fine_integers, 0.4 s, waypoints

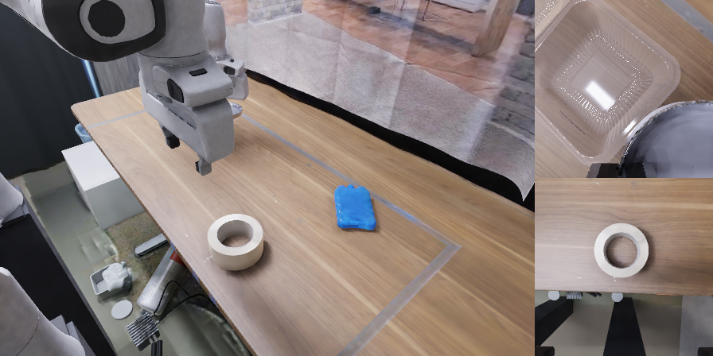R 319 -243 292, -4 -1 -100, 1 -100 1, 78. L 604 154 123, -3 1 -100, 65 -76 -2, 4. Camera 138 -653 586, 50 60 -62, 77 -64 0
31880,-24255,29157,31328,204,-651,7800,60396,15391,12274,-29358,-10750,399,360

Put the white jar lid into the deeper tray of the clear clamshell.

31878,-24256,29155,31328,203,-653,7800,59010,23732,11785,-29415,-10875,48,0
